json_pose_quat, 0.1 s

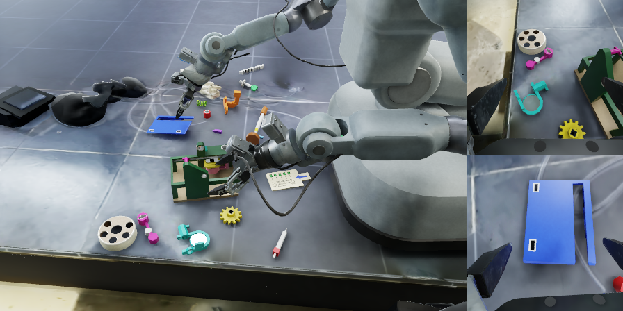R 549 -295 93, 46 -7 -88, -17 -99 -2, 101. L 412 191 216, 80 -16 -58, -16 -99 4, 101. Camera 368 863 873, -1 -76 -65, -100 2 0
{"right": {"position": [0.549, -0.295, 0.093], "rotation": [0.012, 0.967, -0.085, 0.241], "gripper": 0.101}, "left": {"position": [0.412, 0.191, 0.216], "rotation": [0.055, 0.887, -0.064, 0.454], "gripper": 0.101}}

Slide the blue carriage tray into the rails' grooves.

{"right": {"position": [0.564, -0.295, 0.080], "rotation": [0.018, 0.969, -0.097, 0.224]}}
